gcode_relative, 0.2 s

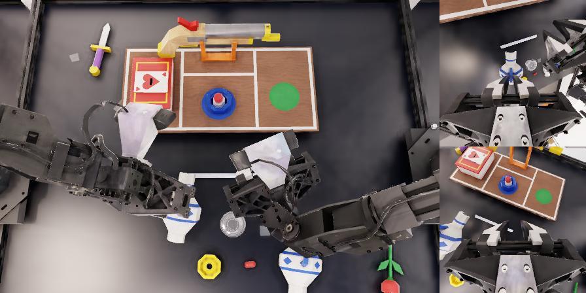R 21 -68 69, 67 21 -71, 38 -92 9, 32. L -58 88 101, -6 -33 -94, -23 -91 34, 8. Camera -131 -2 693, 27 1 -96, 0 -100 -1

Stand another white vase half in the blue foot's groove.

T1 G91 G1 X-15.7 Y-5.4 Z0.8 A4.7 B-3.0 C2.4 S32.0
T2 G91 G1 X33.7 Y-15.3 Z11.2 A-8.4 B-6.9 C-5.6 S0.0
